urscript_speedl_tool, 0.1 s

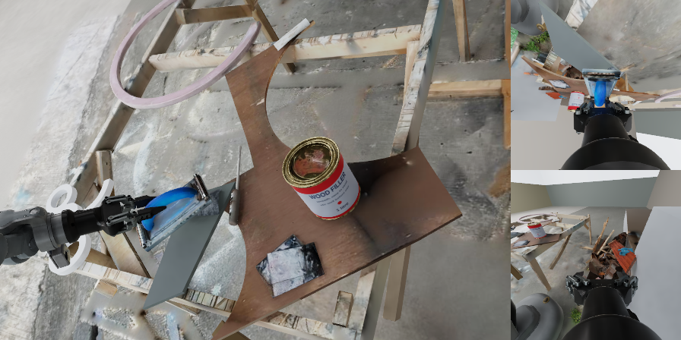R 374 563 -122, 4 59 81, 100 1 -6, 101. L -537 586 473, 80 50 33, -42 7 91, 30. Camera 706, -38 71 59, 89 46 0

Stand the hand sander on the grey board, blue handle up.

speedl(in_tool([0.000, 0.000, 0.000, 0.00, 0.00, 0.00]), a=5) # right
rq_move(0) # right
speedl(in_tool([0.062, -0.104, -0.084, 0.45, 0.06, 0.22]), a=5) # left
rq_move(255) # left
